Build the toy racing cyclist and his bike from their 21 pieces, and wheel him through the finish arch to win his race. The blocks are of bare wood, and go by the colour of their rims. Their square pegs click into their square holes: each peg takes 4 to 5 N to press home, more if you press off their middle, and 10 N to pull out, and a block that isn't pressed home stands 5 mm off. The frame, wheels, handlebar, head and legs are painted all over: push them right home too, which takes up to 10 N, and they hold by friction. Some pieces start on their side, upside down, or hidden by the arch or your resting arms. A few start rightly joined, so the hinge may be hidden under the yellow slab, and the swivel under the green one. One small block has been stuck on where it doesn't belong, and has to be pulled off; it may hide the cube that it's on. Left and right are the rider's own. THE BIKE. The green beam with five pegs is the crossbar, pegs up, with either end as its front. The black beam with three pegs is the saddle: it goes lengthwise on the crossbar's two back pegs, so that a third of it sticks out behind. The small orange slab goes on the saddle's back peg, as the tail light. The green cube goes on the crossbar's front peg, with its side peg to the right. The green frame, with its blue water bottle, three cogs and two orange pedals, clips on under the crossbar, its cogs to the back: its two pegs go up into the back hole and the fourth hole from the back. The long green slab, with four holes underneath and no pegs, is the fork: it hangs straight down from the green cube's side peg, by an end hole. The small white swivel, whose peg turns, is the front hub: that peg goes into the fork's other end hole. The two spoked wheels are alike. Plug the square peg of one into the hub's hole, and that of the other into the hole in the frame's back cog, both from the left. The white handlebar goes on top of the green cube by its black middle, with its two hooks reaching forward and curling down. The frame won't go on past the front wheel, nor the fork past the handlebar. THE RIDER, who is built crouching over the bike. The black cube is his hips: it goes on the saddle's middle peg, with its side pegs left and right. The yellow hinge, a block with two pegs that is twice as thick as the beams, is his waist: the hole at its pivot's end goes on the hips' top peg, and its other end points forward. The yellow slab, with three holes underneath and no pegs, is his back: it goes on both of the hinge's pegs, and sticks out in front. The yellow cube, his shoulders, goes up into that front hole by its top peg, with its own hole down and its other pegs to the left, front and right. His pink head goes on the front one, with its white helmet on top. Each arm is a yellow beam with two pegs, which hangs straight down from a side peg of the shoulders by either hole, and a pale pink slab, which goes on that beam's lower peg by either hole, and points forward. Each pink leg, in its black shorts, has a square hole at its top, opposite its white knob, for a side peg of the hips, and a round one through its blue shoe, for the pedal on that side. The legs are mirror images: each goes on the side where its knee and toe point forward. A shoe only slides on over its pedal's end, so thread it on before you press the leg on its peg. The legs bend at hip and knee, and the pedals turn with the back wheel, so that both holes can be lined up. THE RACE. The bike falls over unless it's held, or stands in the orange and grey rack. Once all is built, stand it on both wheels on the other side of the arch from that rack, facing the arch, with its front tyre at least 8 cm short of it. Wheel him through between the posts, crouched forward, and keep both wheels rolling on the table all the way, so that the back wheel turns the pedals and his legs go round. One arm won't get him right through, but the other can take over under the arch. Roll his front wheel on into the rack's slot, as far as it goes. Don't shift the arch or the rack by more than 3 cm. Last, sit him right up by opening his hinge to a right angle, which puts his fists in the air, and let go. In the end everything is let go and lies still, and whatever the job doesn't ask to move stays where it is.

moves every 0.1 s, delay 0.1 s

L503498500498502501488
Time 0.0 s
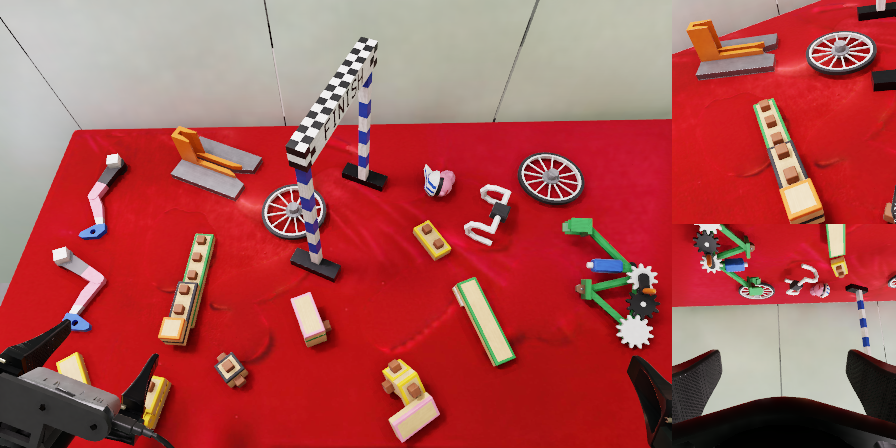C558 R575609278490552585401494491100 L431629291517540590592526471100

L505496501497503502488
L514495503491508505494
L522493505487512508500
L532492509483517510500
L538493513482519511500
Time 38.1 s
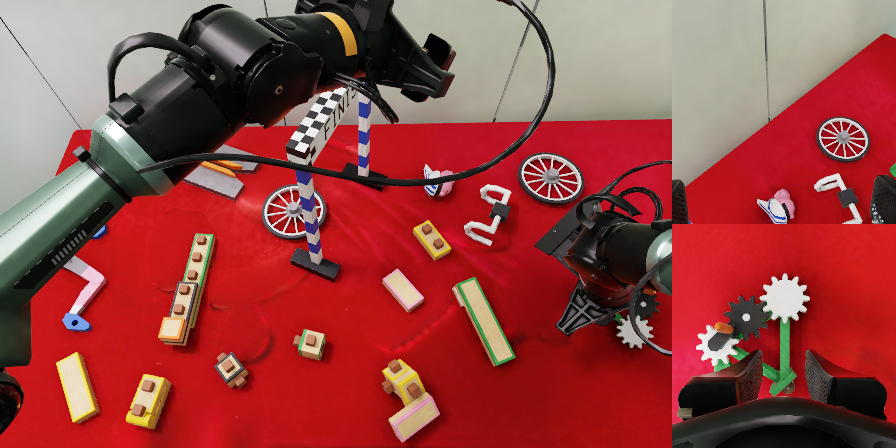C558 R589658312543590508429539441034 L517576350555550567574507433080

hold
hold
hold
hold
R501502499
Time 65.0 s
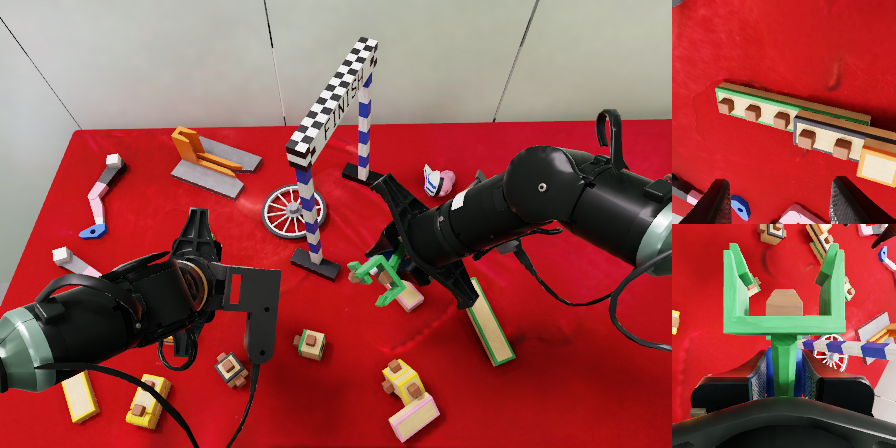C558 R507624313441580515443447562024 L451637314480584550487549414043

L501503499499497498500
L501503499499497498500
L501503499499498498500
L501503499499498498500
L502503499499498498500
L502503499499498498500
L501503499499498498500
L501503499499497498500
L501503499499498498500
L501503499499498498500
L501503499499498498500
L501503498499498498500
L501503498499498498500
L501503498
L501503499
L500503499
L500503499
L501503498
L501503498
L501503499
L493508499497484493500
L485513499495471487500
L480515499494461483500
L480516499494458482500
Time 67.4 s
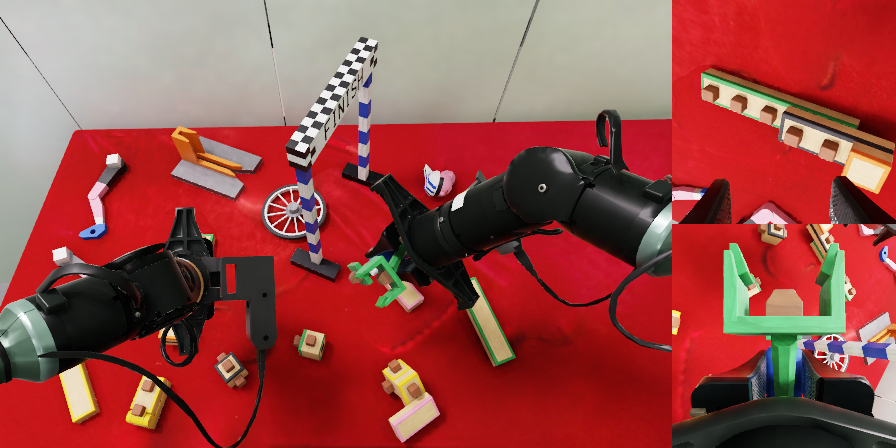C558 R507625313441580514443447562024 L447639314477588542513546412043

L482515499494457482500
L484515498495456483500
L485514498495456483500
L485513498496456484500
L487512498496456484500
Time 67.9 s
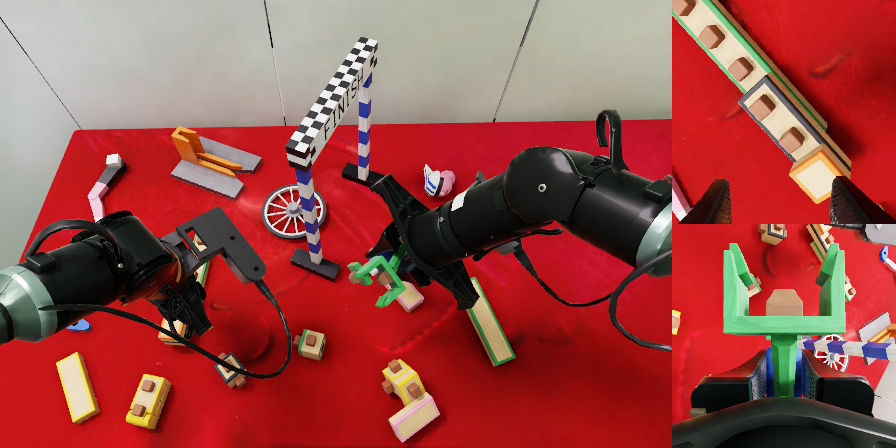C558 R507625313441580514443447562024 L440644314477594524564534431043

L490512498496456484500
L499512501495456483500
L508512504495457481500
L520512509494457479500
L529511512494458478500
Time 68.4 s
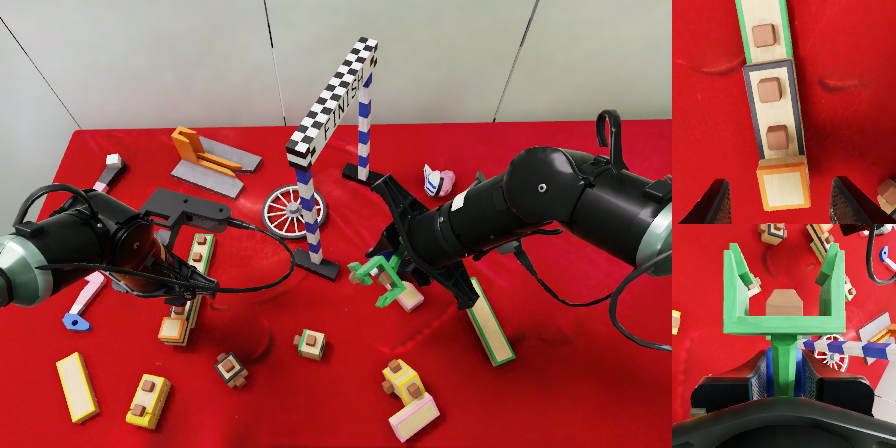C558 R507625313441580514443447562024 L438648314488599507597513480043

L534510517494458478500
L536509520494458478500
L535508524493458478500
L535507526493458478500
L533506529492458479500
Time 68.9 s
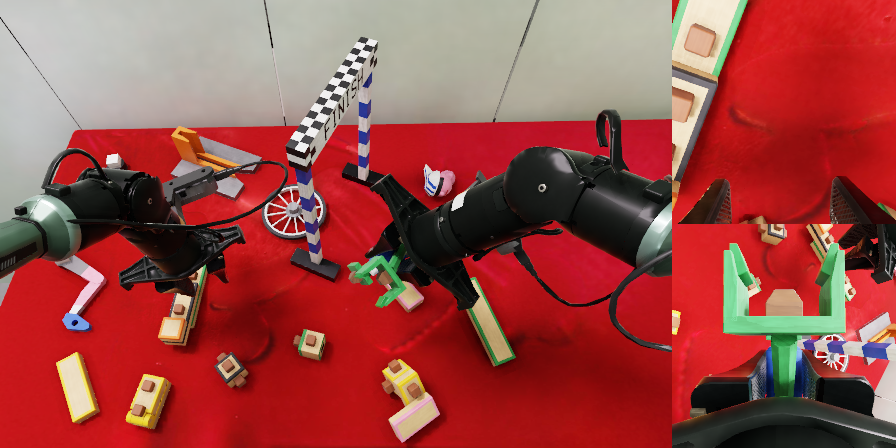C558 R507625313441580514443447562024 L450653321515599498592487536043

L532505531491457479500
L530504533490457479500
L528503535489458479500
L525503537489458480500
L523502539488458480500
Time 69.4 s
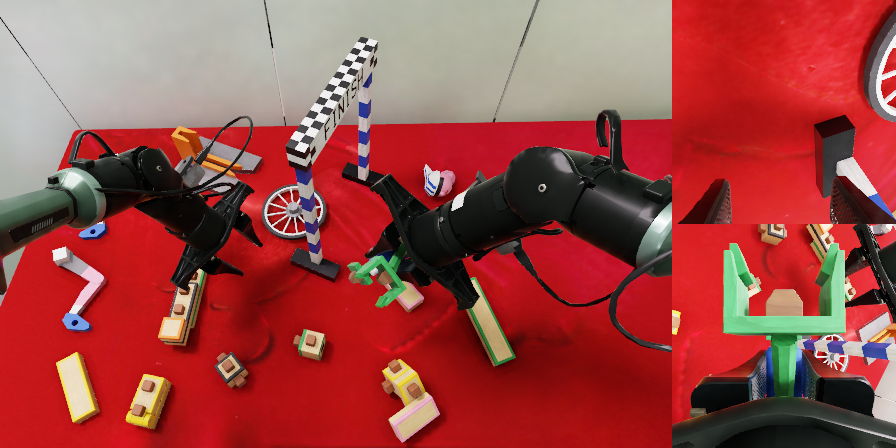C558 R507625313441580514443447562024 L462656334544590502547475585043

L520502540487459480500
L518502541486459479500
L515502541486461480500
L512502541486462480500
L508501536488468483500
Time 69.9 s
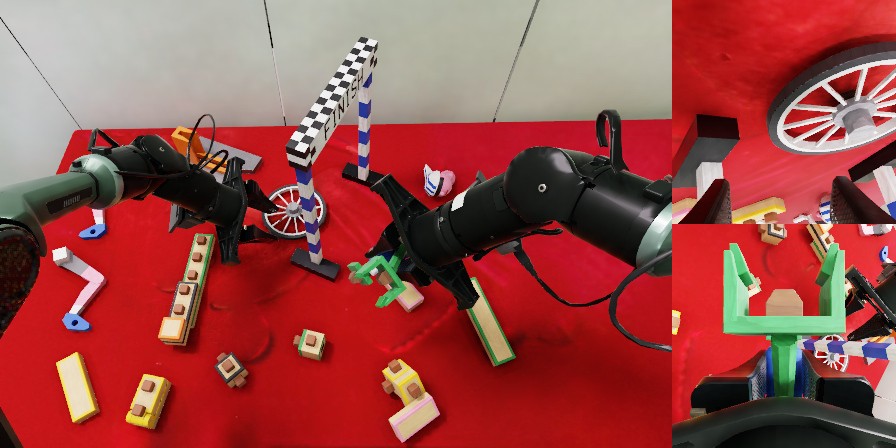C558 R507625313441580514443447562024 L469658349562577515491489599043

L505500531490473486500
L502500522493481490500
L500500516496486494500
L499499510498491496500
L498499507499494498500
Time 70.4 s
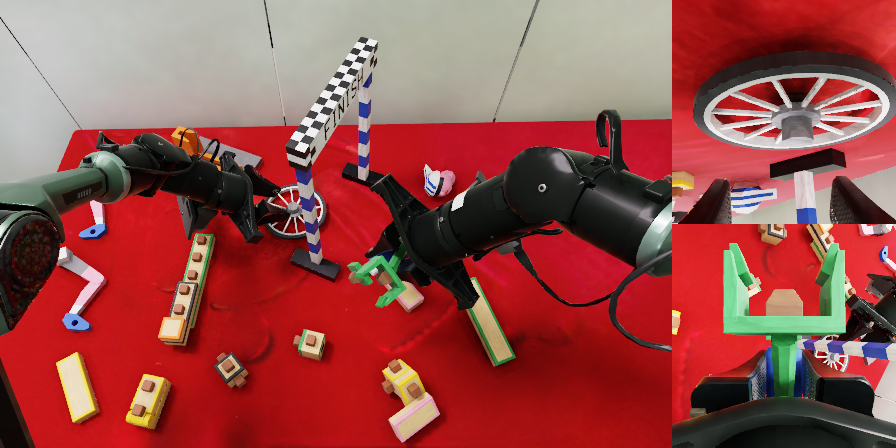C558 R507625313441580514443447562024 L471658357566571523468499595043

L498499505499496499500
L498500505500496499500
L498500504500497499500
L498500504
L498501504500497499500
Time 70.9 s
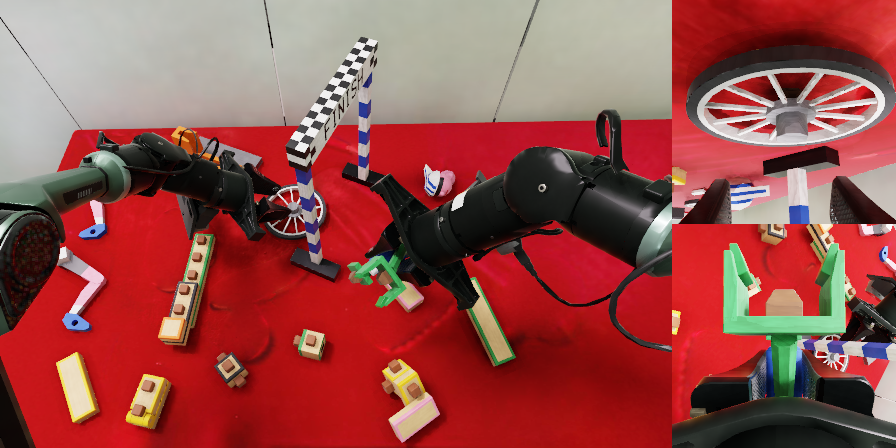C558 R507625313441580514443447562024 L471658357567571524466500594043

L498501504500497499500
L498500503500497499500
L498500503
L498500503
L498501503
L498501503
L498500503
L497501503
L497501503
L498501503
L498501503
L498501503
L498501503
L498501503
L498501502
L498501501
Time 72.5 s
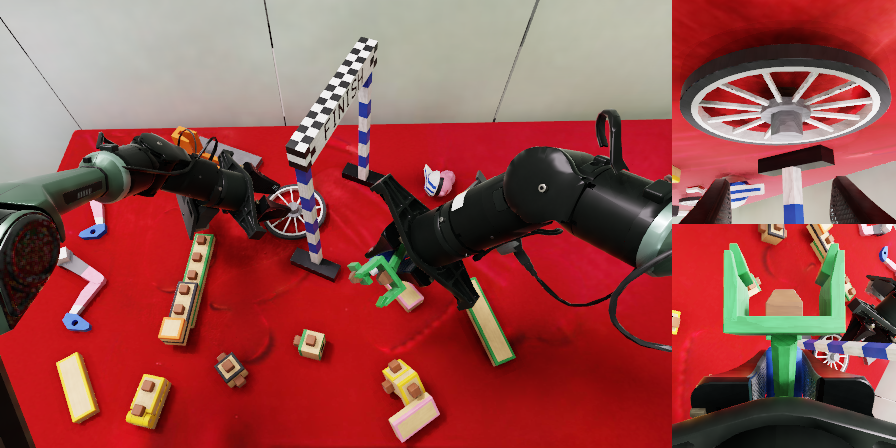C558 R507625313441580515443447562024 L470658358567570526464500593043

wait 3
L500503500
L501504501
L502509502
L504513504
L507515506
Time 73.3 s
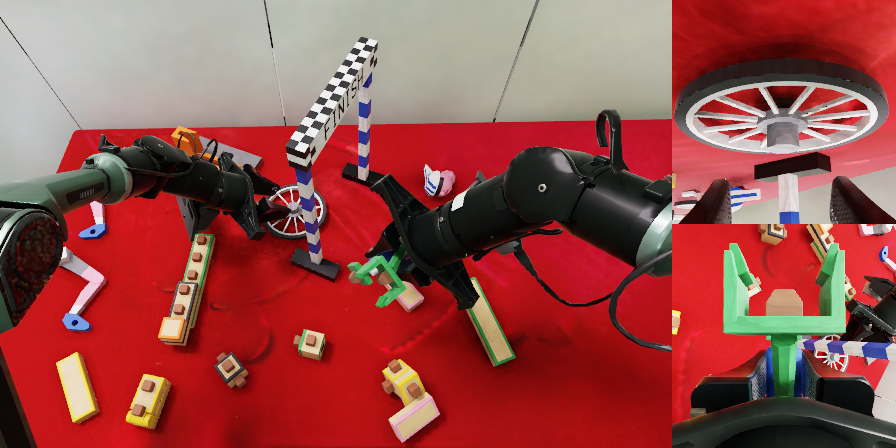C558 R507625313441580515443447562024 L470660358566570526463501593043

L510514508
L514512508
L517510507
L514507506
L510503505
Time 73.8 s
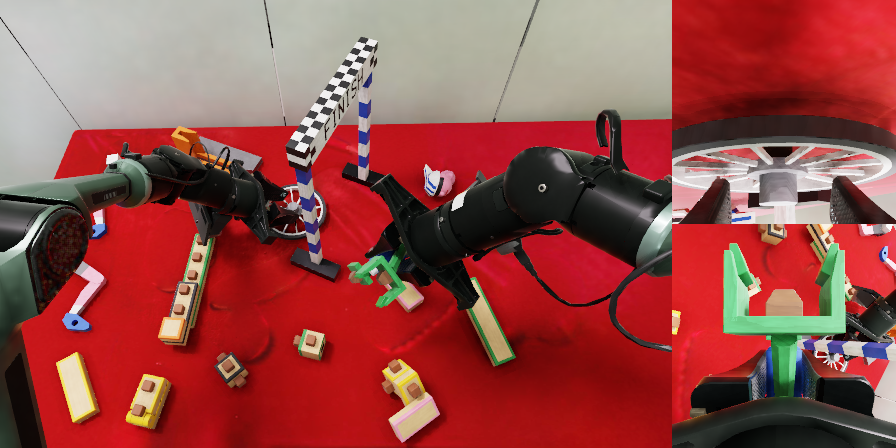C558 R507625313441580515443447562024 L473667361566571526462502592043

L507500503
L505499502
L504499501
L504499501
L504499501
L504499501
L504499501
L504499500
L504499500
L503499500
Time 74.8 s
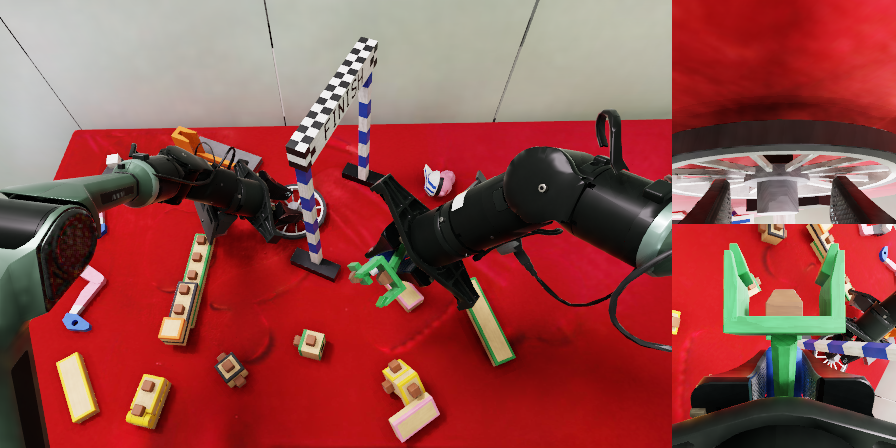C558 R507625313441580515443447562024 L475668362566570526462501593043

L502498501
L502498501
L502499501
L502498500
L502498500
L502498500
L502498500
L502498500
L502499500
L501499501
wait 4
L500499500500500500460
L500499500499500500460
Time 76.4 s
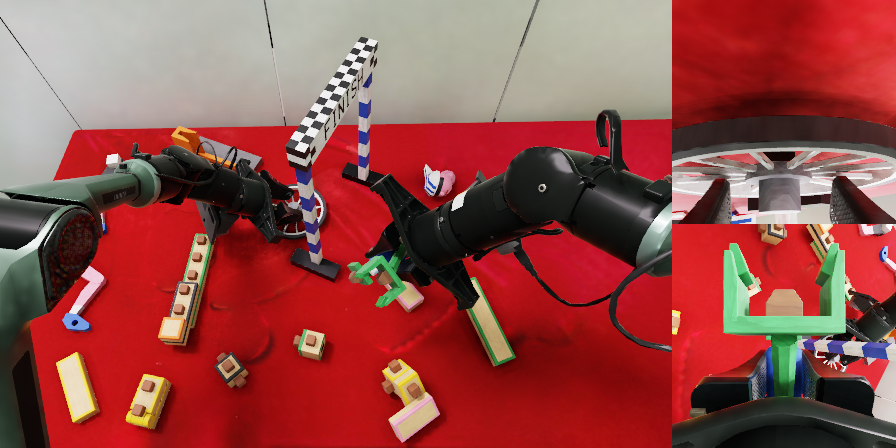C558 R507625313441580515443447562024 L475668362566570526462501593027

L500500500499500500474
L500500500500500500475
L500501498499500501475
L500501498499500501475
L500501498
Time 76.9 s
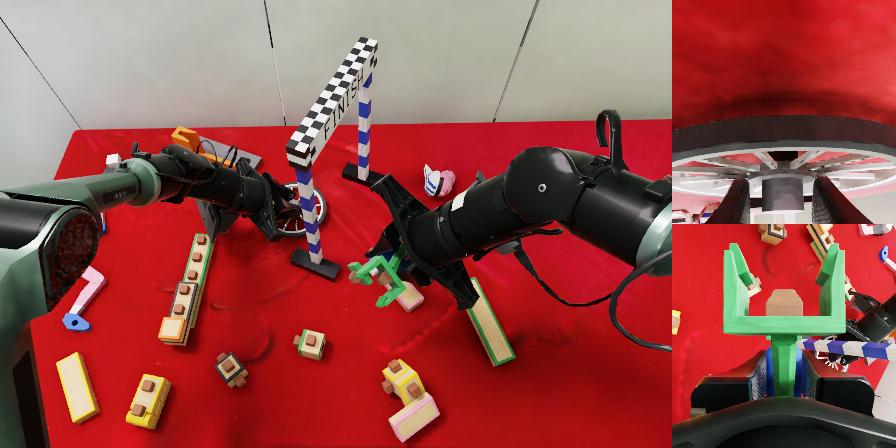C558 R507625313441580515443447562024 L475668362566570527462501593027

hold
hold
hold
hold
hold
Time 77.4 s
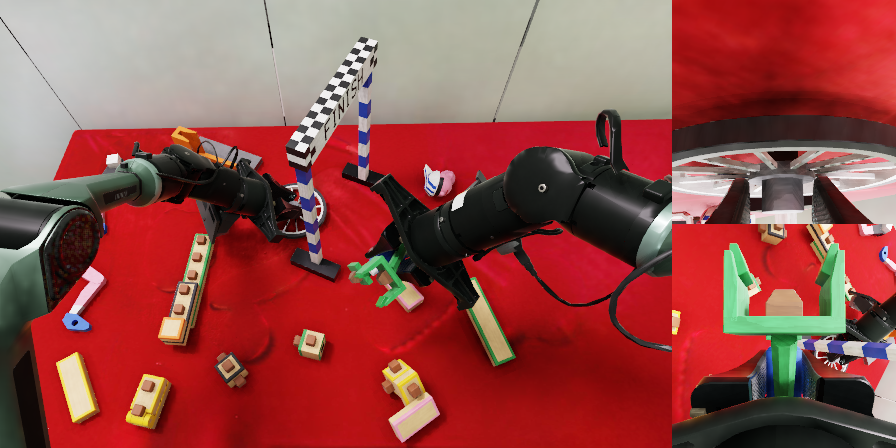C558 R507625313441580515443447562024 L475668362566571526462501593027

L500499500500500500514
L500500500500500500507
hold
hold
hold
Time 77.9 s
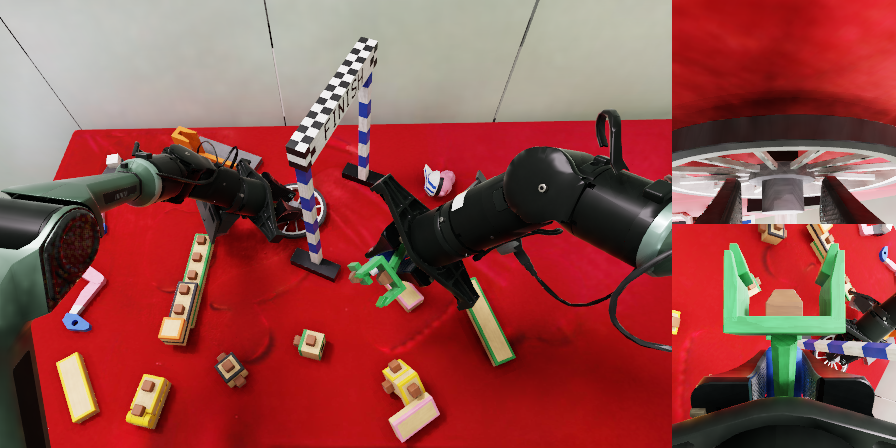C558 R507625313441580515443447562024 L475668362566571526462501593034

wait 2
L500498500
L500497500
L500497500
L500496500
L500496500
L500496500
L500497500
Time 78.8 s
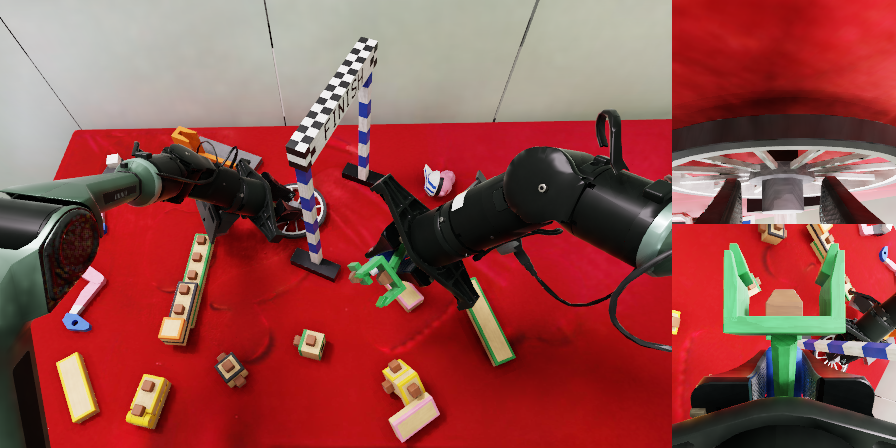C558 R507625313441580515443447562024 L475667362566571526462501593034

L500497500
L500498500
L500498500
L500498500
L500498499
L500498500
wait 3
L500499499500500500467
L500499499500500500467
L500499499500500500483
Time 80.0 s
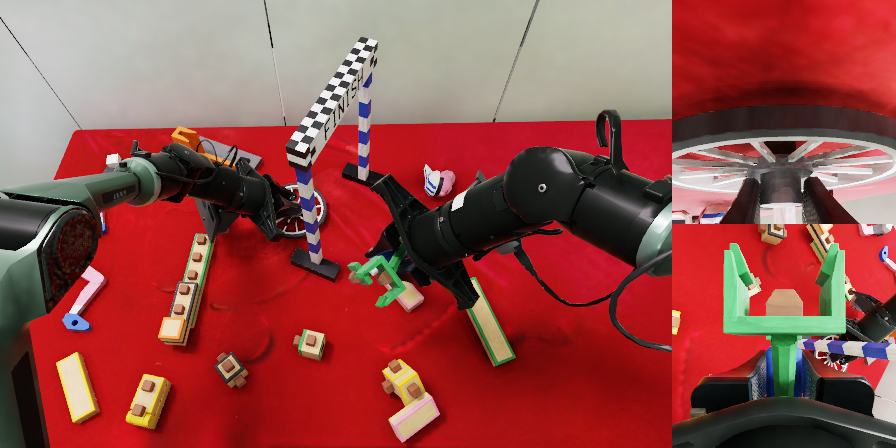C558 R507625313441580515443447562024 L475667362566571526462501592017

L500500499500500500485
L500500499500500500485
L500500499500501500485
hold
hold
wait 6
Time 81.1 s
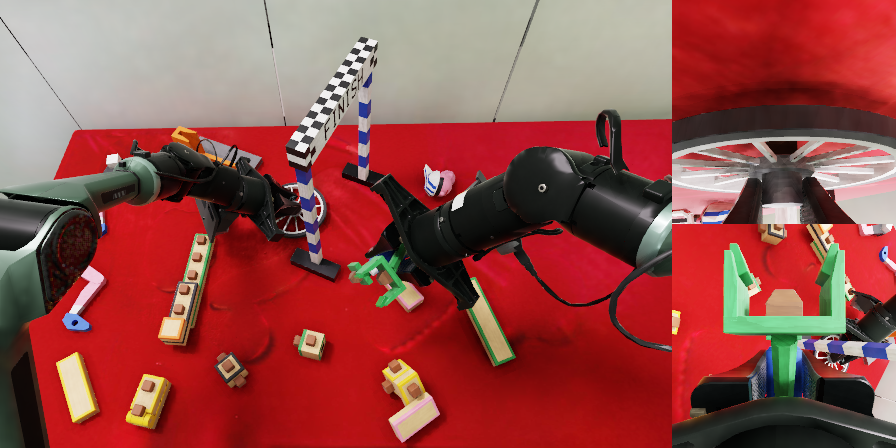C558 R507625313441580515443447562024 L475667362566571526462501593016

R500496499503497500490 L499496500
R499493497505494500490 L498492500
R497484493513487500490 L496483499
R496477488520481499490 L494475498501500500490
R494470484526475499490 L492472497505504501490
R494467482530472498490 L490474495508508503490
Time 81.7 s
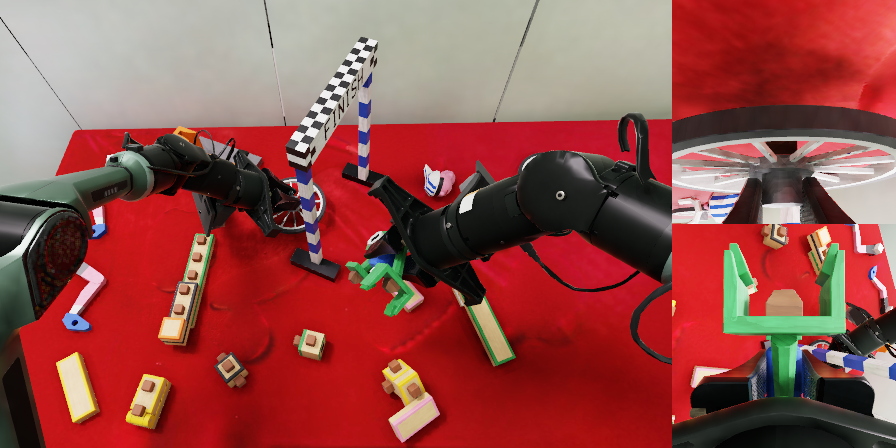C558 R506617309438576518434437540024 L475659361566570526465498594016

R495465481533471498490 L487475492514515505490
R496465481534471498490 L486476490519521507490
R498466480534471497490 L484473489524527508490
R498466479535472497490 L483471488527530510490
R500466478535473497490 L482471486530531511490
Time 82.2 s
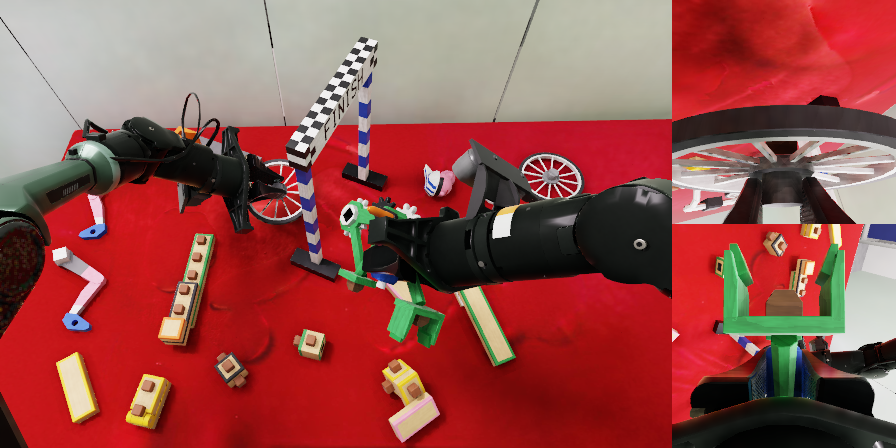C558 R506603300430567524429433479024 L470647358568569525495471595016

R501467478536474497490 L483471485531532511490
R502468479535477497490 L483473484531532511490
R502470480534478497490 L483473484531531511490
R503475484529483498490 L484474483531530512490
R503480487525486498490 L485474483531530512490
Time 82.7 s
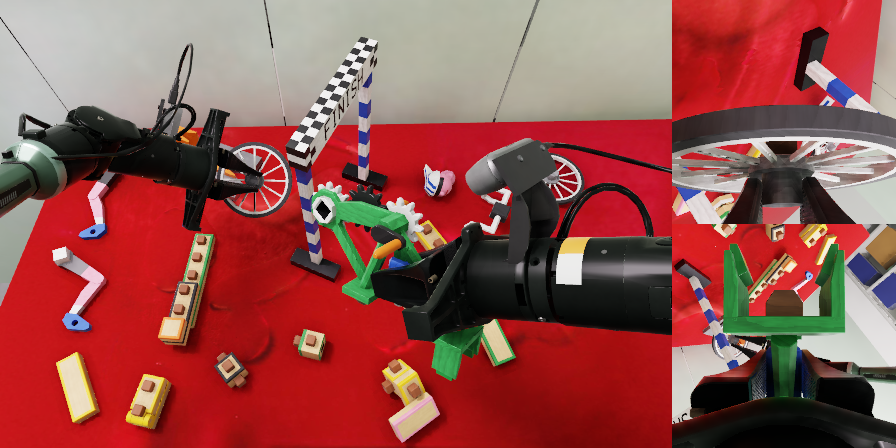C558 R507591291422556528443457430024 L463634352567570524541437566016

R501486492517491499490 L485475482531530512490
R500491496511494499490 L485476481532530513490
R500495499506497500490 L486478481532529513490
R499497500503499500490 L488478480532529513490
R499497501 L497478476531529513490
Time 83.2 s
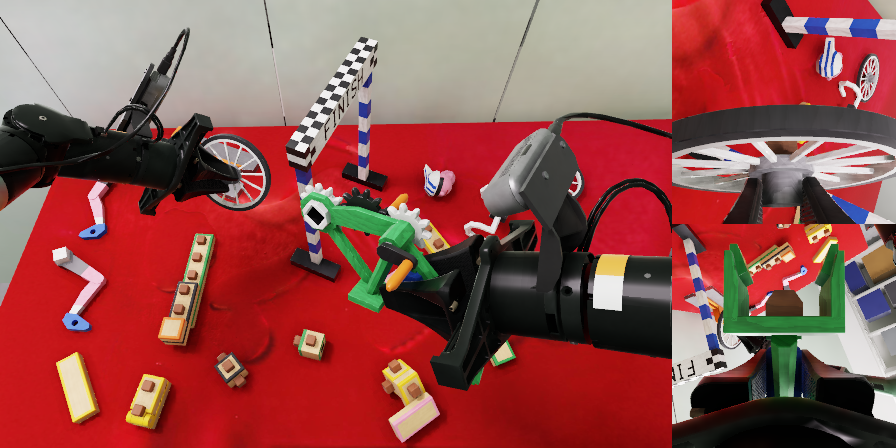C558 R508588288420553529450469419024 L458623344565571527571430510016

R499497501 L505478472531530512490
R499497501 L516478466531531511490
R499497501 L525478461530532510490
R499497501 L530478456530532508490
R499497501 L530478455530532507490
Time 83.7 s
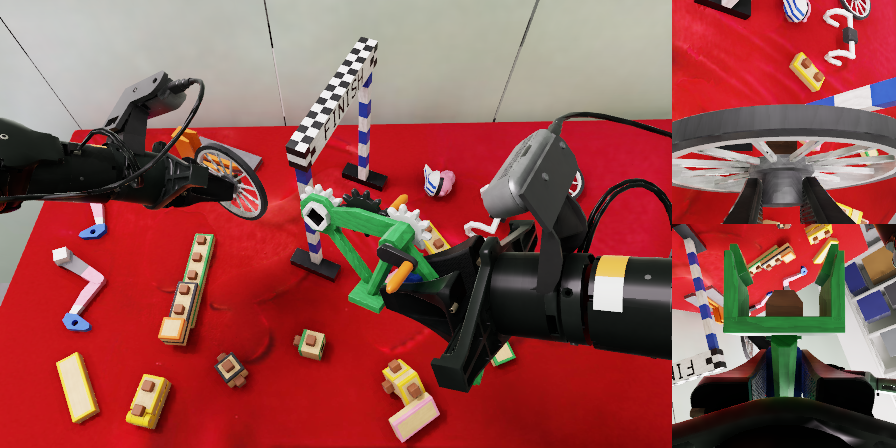C558 R508588288420553529450469419024 L463613331565570529574449456016

R499497501 L528480453531532506490
R499497501 L526481453531531505490
R499497501 L524483452531531504490
R499497501 L522484451531530504490
R499497501 L518486452530529503490
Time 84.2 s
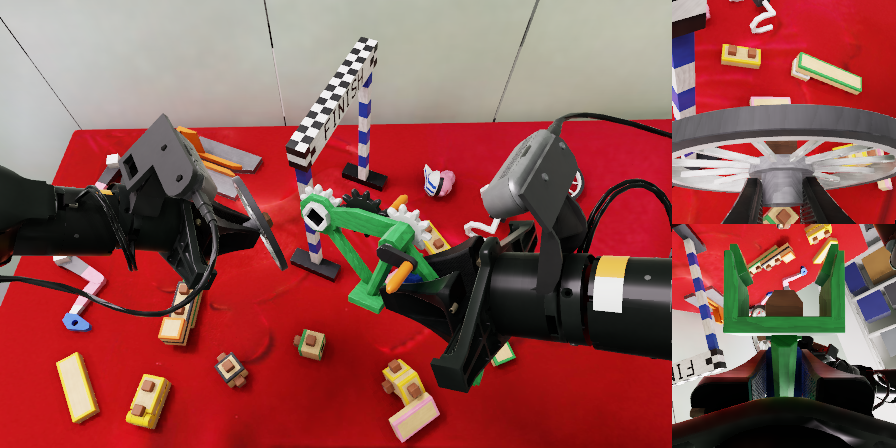C558 R508588288420553529450469419024 L474605311570566527546487412016

R499497501 L516488454529527502490
R499497501 L513491461524523501490
R499498501 L510493468520518500490
R499498501 L507495479513512499490
R499498501 L505497487508507499490
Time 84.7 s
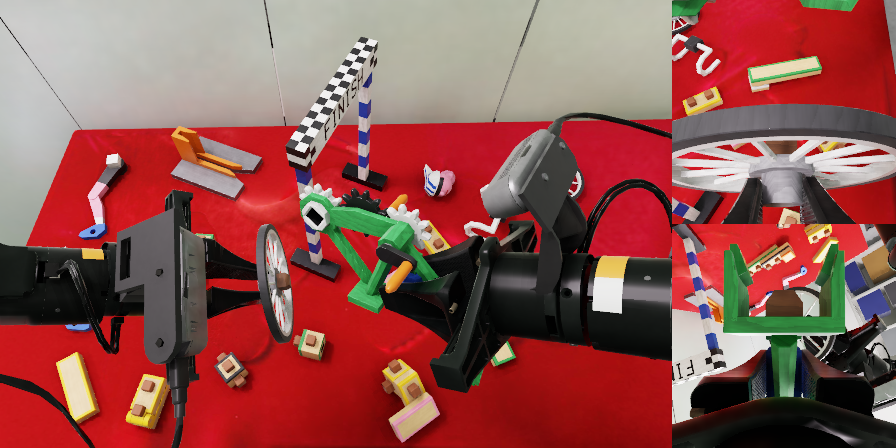C558 R508588288420553529450469419024 L480601293576560525511526404016

R500498501 L504498494503503498490
R500498501 L503499497
R500498501 L502499500
R500498501 L502499500
L502499500
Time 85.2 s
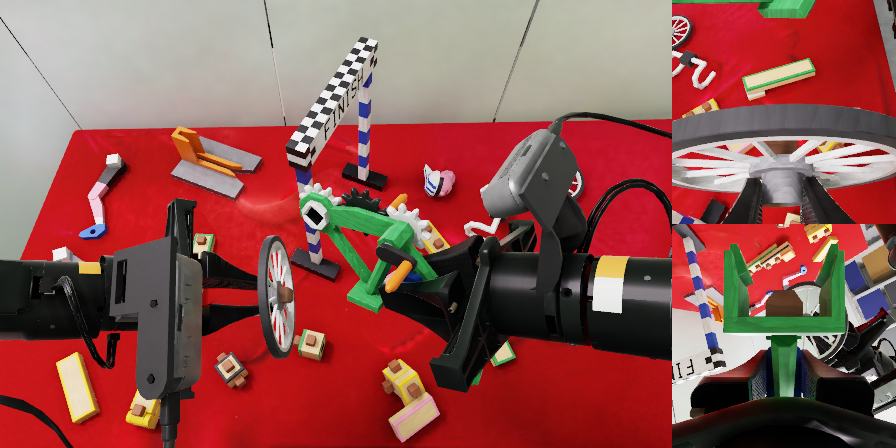C558 R508587288420553529450469419024 L480601291577559524507529405016

L502499500
L502499500
L502499501
L502499500
L502499500
L502499500
L502499501
L502500501
L502500500
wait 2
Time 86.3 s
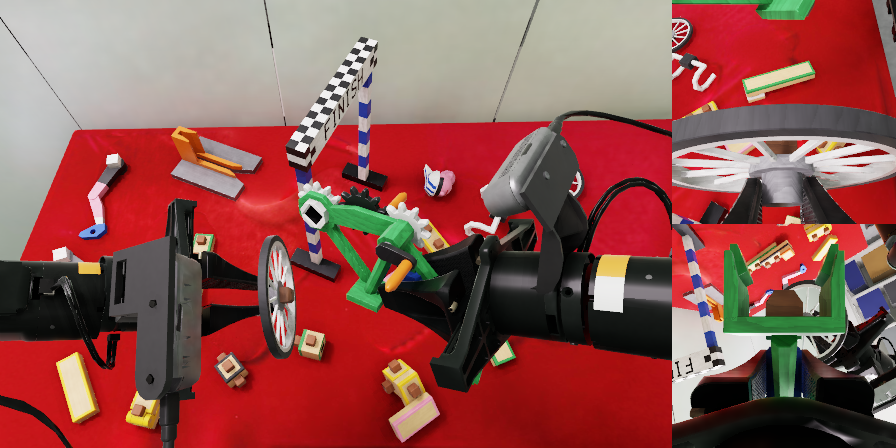C558 R508587288420552529450469419024 L480601291578558524508529405016

hold
hold
hold
hold
hold
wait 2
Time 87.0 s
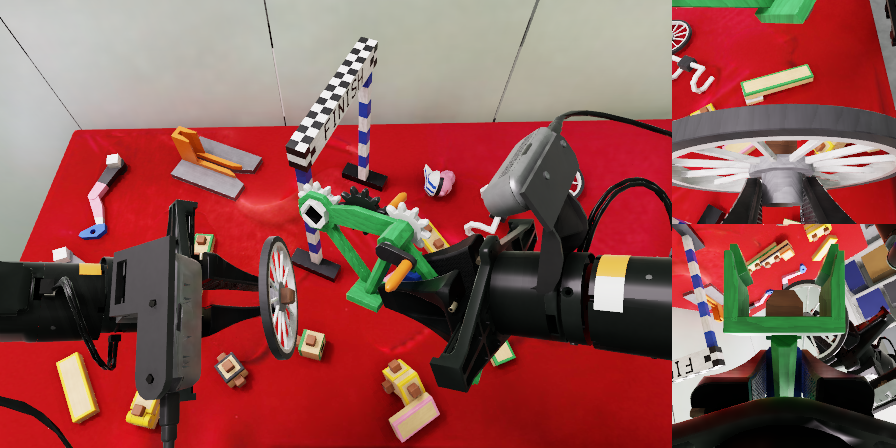C558 R508587288420552529450469419024 L481600291578558524508528404016

R500501500500500501490 L500500500497498499490
R501501501499501501490 L500499499494497498490
R503503503498503503490 L501495499485491495490
R505505505497504504490 L502491500477486492490
R505505504497504504490 L503487501470482488490
R504505503498503503490 L505483501467481486490
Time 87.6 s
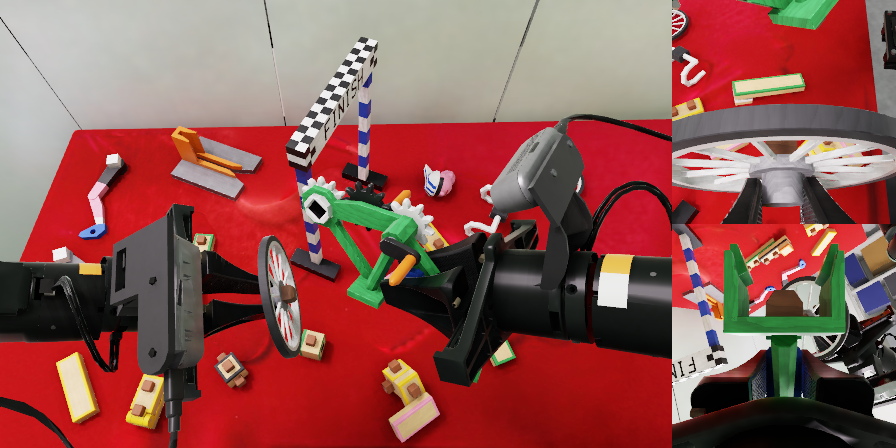C558 R508587289419550530449465421024 L481599291580557521522506403016

R503504502 L505480501465480485490
R502504501 L505480501464481485490
R502504501 L504479501464482485490
R502504500 L504479501464482485490
R502504500 L504478501463483485490
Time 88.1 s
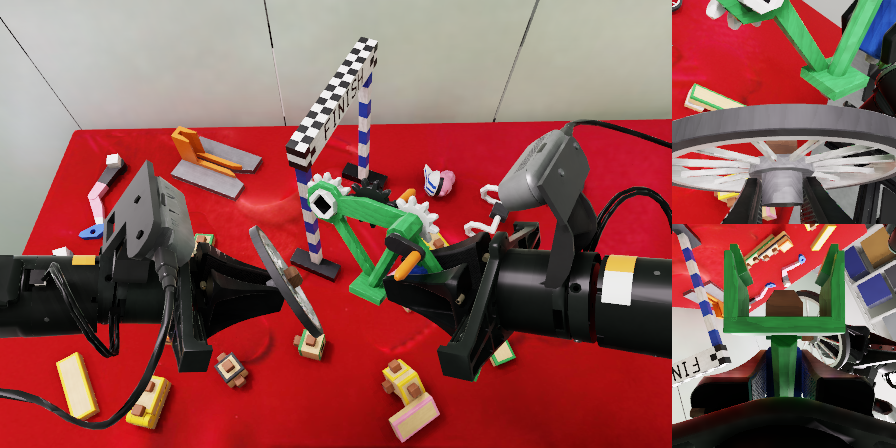C558 R509587290418548531449464422024 L484594291585550518541458419016

R502504500 L504478501463484485490
R501504500 L503477500463485485490
R501504500 L503477500463485485490
R501504500 L503477500462486484490
R502504500 L502476501462487484490
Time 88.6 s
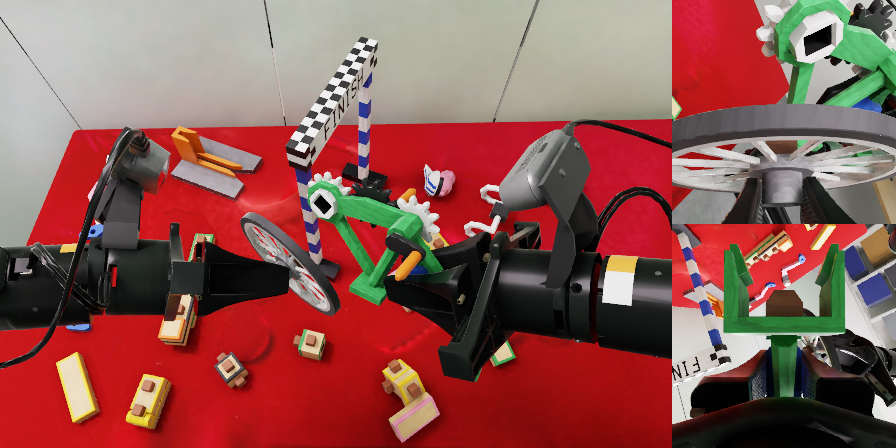C558 R509587290418548531449464422024 L485587291591539514541416464016

R502504500 L502475501463488484490
R501505500 L502475500464489485490
R501505500 L502477501467491486490
R501505500 L501479501471492488490
R501504500 L502484503479495491490
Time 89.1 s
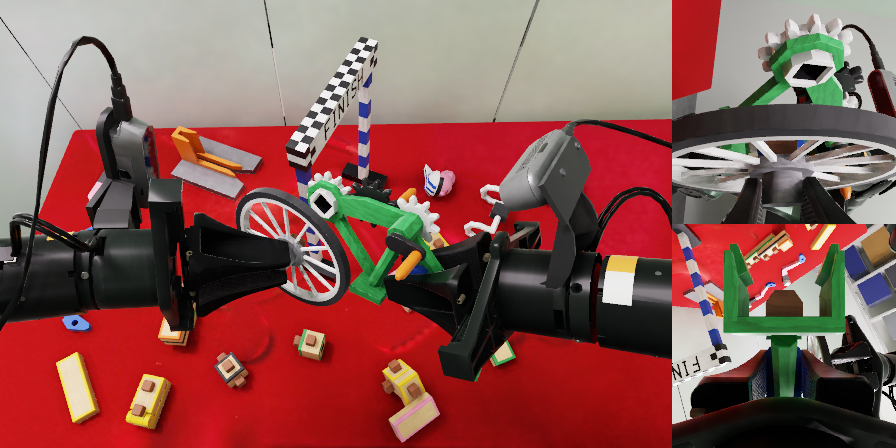C558 R509587290418548531449464422024 L486580292596526513523404518016

R501505500 L504489506486496493490
R501504500 L506495510493498496490
R501503500 L508499514496498498490
R501503500 L507500512
R501503500 L506499511
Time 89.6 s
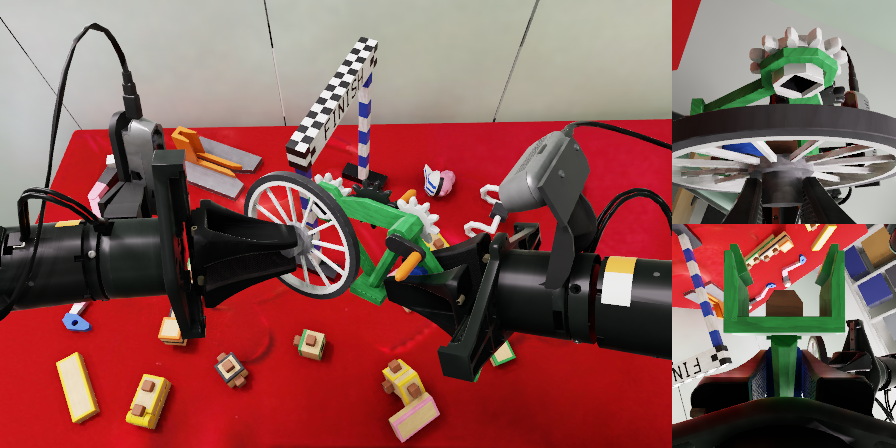C558 R509587290418548531449464422024 L489579295597521513515408537016

R501503500 L503497507
R501503500 L501496505
R501503500 L500496504503500499490
L500496503503500499490
L500497503
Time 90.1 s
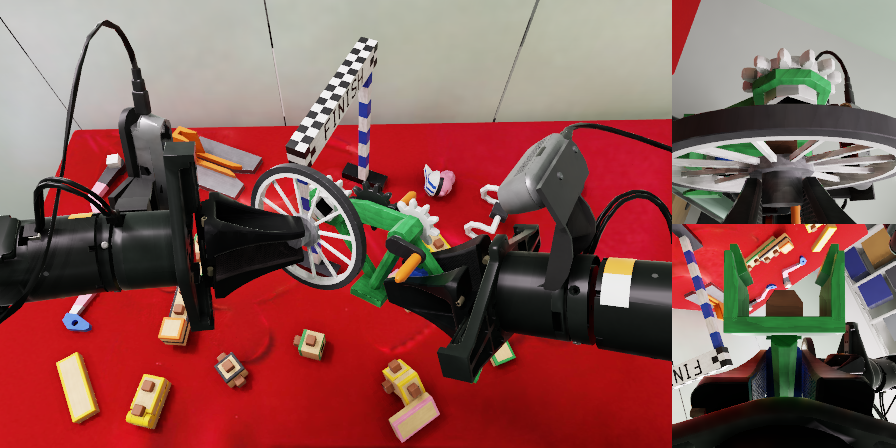C558 R509588289418549531449464422024 L489579296597520514514408537016

L500497502
L500498502
L500498502
L500498502
L500498502
L500498502
L500498502
L500498502
L500498502
hold
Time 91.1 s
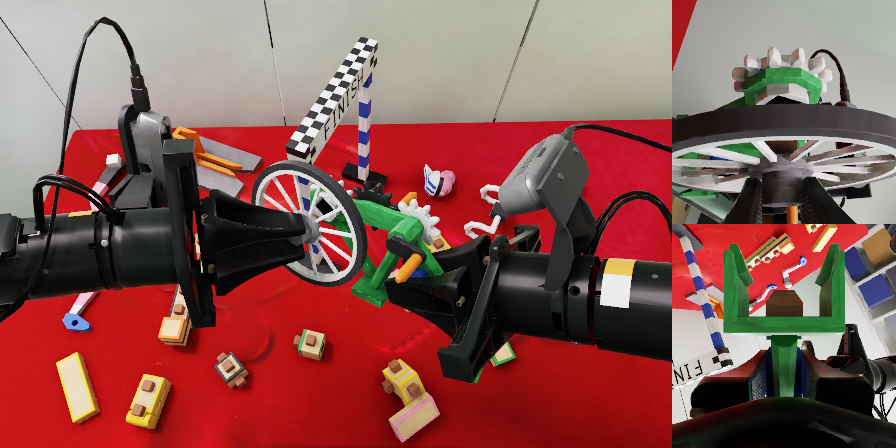C558 R509588290419549531449464422024 L489579297597519514513408536016

hold
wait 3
L500502502500500501490
L501503503
L502503503
L502503504
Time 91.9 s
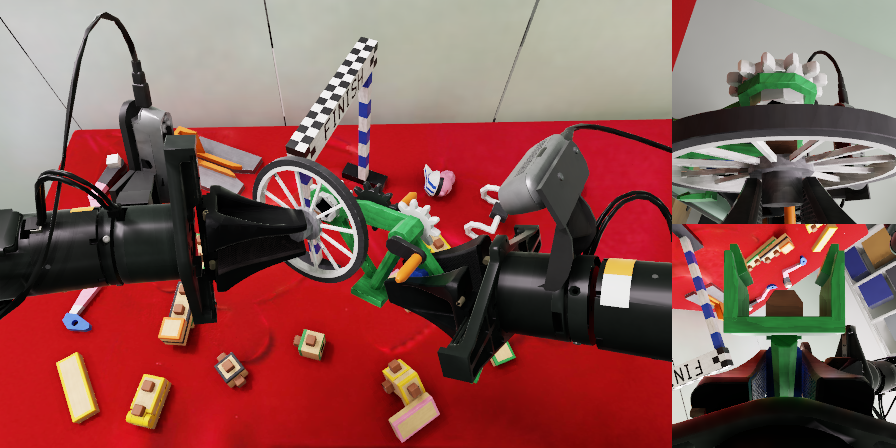C558 R509588290418549531448463422024 L490579297597519514513408536016

L503503504
L503502503
L503501502
L503500502
L503500501
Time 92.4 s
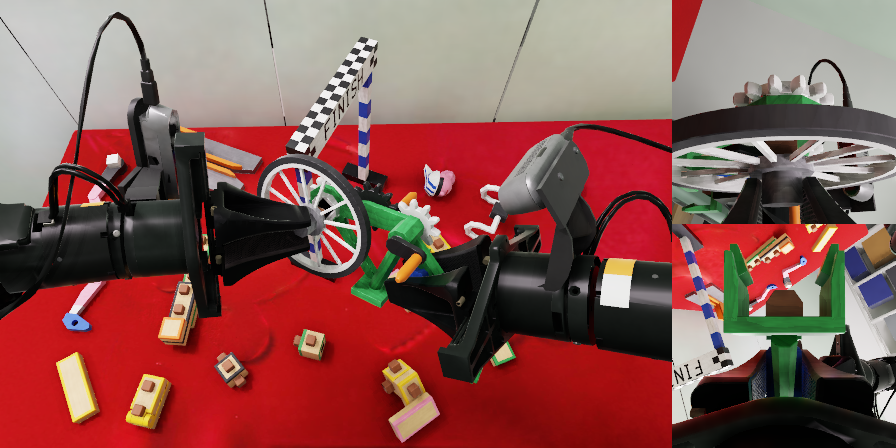C558 R509588290418549531448463422024 L490580299597521514514408536016

L503500501
L502499500
hold
hold
hold
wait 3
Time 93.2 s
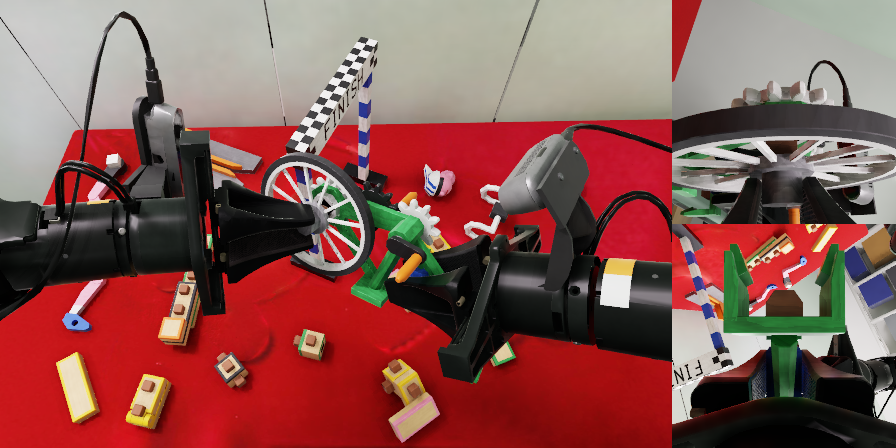C558 R509588290419549531448463422024 L491580300597520514514408535016

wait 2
R499498497500498500490 L500501503
R497497494500497500490 L500503505500498501490
R497497493501496500490 L499504507
R496497492501496500490 L499504507
R495494488501494500490 L499508512499496502490
R493492482502491501490 L499512518499494503490
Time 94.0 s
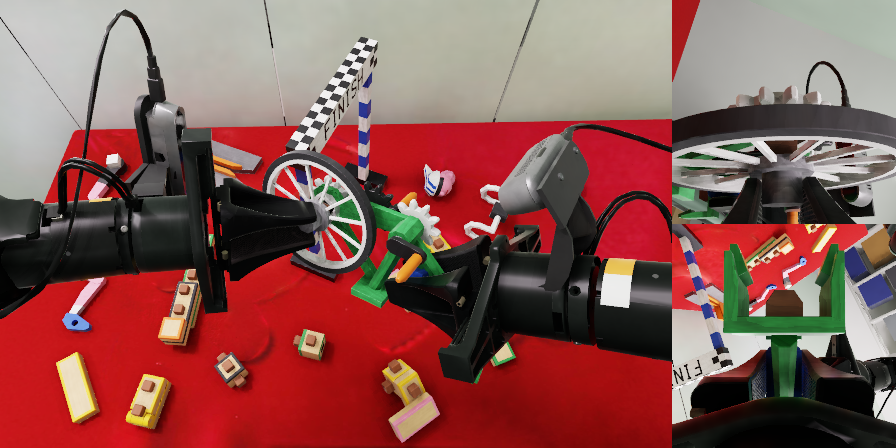C558 R509588289418549531449463422024 L491580300597520514514408535016

R490489474503488501490 L498518527498492504490
R488486466504484501490 L497524535497489505490
R486485462504482501490 L495524535497488506490
R485483458505479501490 L493526536497487506490
R485484460504481502490 L492523535498487506490
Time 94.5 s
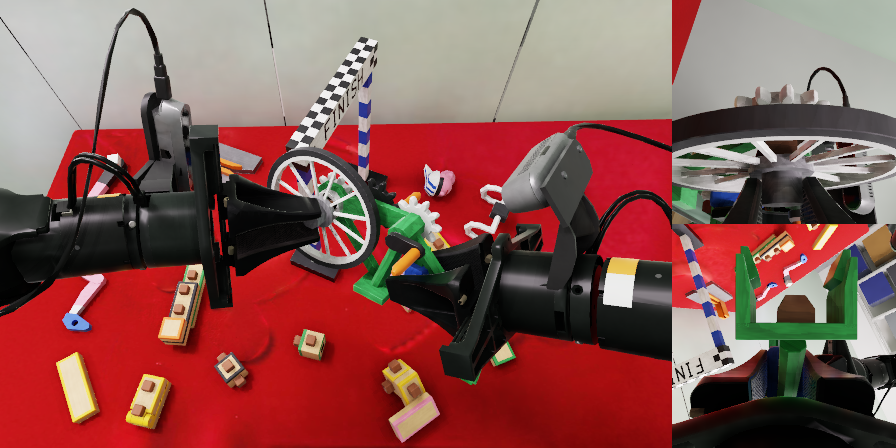C558 R509587290418548532449464422024 L492581302597521515514408536016

R485485461502482502490 L490521535500486506490
R488486465503484501490 L490521534498486506490
R488486466505483500490 L490523533497486506490
R488486465505482500490 L491522531497487505490
R488486464506482500490 L492521529497488505490
R487486463504482501490 L492520530498488505490
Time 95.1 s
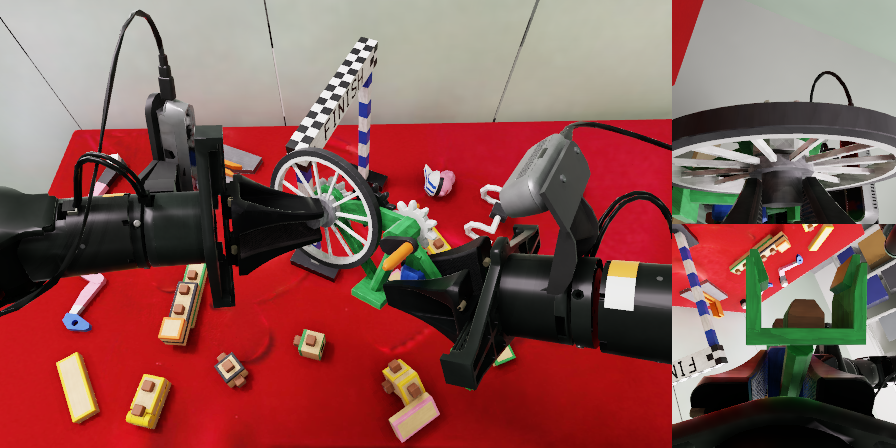C558 R509587289418548530450465421024 L493581302597521514514408536016

R487486462501483502490 L491519530499488505490
R492492477501490501490 L494511518500493503490
R496498492500496500490 L497502507500497501490
R500501500499500499490 L499498499501500500490
R503505507498503499490 L501495492500503499490
R502504505498503499490 L501497493
R501504504 L500497496
R501503503 L499497496
R501503503 L499497496
R501503503 L499497496
